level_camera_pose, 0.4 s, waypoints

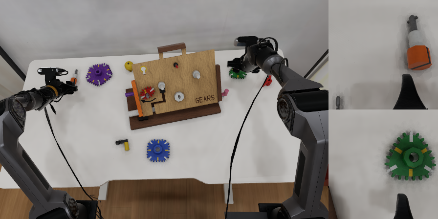R 268 767 520, 5 93 37, 100 -2 -9, 42. L -469 814 501, 1 72 69, 100 0 -2, 45. Camera 873, -5 91 41, 100 6 0
R567692380505593537600498491042 L383703375501572569600500498045

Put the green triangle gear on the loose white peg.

R568697386505592540599499490043 L383703375501572569600500498044
